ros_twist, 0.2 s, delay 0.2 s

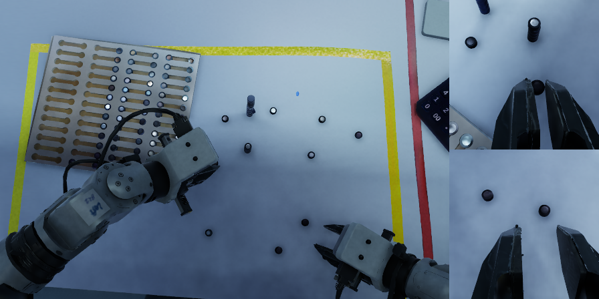R 155 -127 34, 33 66 -67, 89 -45 0, 25. L 257 38 37, 33 -63 -71, -87 -49 3, 9. Camera 155 -1 689, 19 3 -98, 3 -100 -3

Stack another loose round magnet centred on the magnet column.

right_twist: {linear: {x: -0.020, y: -0.014, z: -0.002}, angular: {x: 0.00, y: 0.00, z: 0.00}}
right_gripper: {position: 0.025}
left_twist: {linear: {x: 0.007, y: -0.020, z: 0.000}, angular: {x: -0.01, y: -0.01, z: 0.00}}
left_gripper: {position: 0.000}
